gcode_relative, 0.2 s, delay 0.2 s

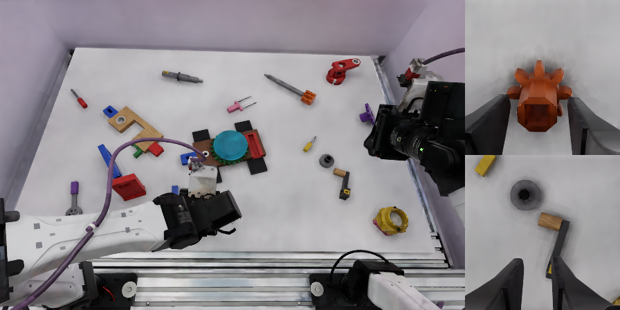R 286 -321 217, 70 -5 -71, -7 -100 0, 18. L 160 60 32, 50 -5 -87, -7 -100 1, 38. Camera -2 3 704, 46 -3 -89, 0 -100 3

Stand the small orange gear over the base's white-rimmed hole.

T1 G91 G1 X0.0 Y0.0 Z0.0 A0.0 B0.0 C0.0 S19.0
T2 G91 G1 X0.0 Y-0.1 Z-0.9 A0.1 B0.2 C0.0 S32.4
